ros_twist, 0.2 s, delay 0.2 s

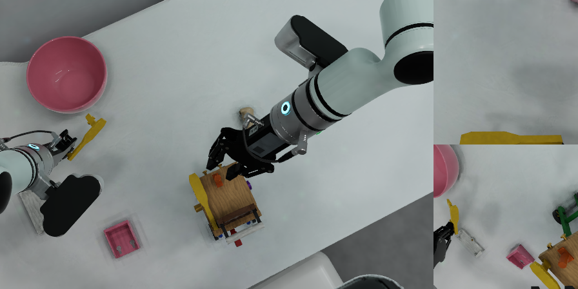R 291 -41 231, 6 59 -81, -70 -55 -46, 26. L 465 172 93, 29 -18 -94, -30 92 -27, 7. Camera 171 35 949, 21 -11 -97, -47 -88 0

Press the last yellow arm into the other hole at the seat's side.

right_twist: {linear: {x: 0.068, y: 0.011, z: -0.023}, angular: {x: -0.22, y: -0.39, z: 0.06}}
right_gripper: {position: 0.027}
left_twist: {linear: {x: -0.057, y: -0.122, z: 0.046}, angular: {x: -0.24, y: 0.31, z: 0.24}}
left_gripper: {position: 0.000}
